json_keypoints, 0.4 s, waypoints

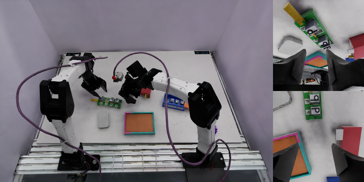R 317 54 121, 18 59 -79, 96 -27 2, 74. L 354 215 96, 4 -13 -99, 76 -64 11, 48. Camera -172 7 881, 56 1 -83, -2 -100 -2
{"right": {"points": [295.3, -16.2, 216.0, 271.8, 67.0, 120.5, 361.9, 41.5, 122.0]}, "left": {"points": [349.0, 229.8, 215.2, 379.7, 193.0, 100.1, 327.7, 236.3, 92.5]}}

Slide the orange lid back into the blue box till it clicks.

{"right": {"points": [268.1, -158.0, 195.6, 270.8, -76.3, 104.0, 319.6, -94.6, 104.0]}, "left": {"points": [340.4, 133.5, 229.1, 348.7, 46.7, 135.1, 352.8, 130.4, 101.5]}}
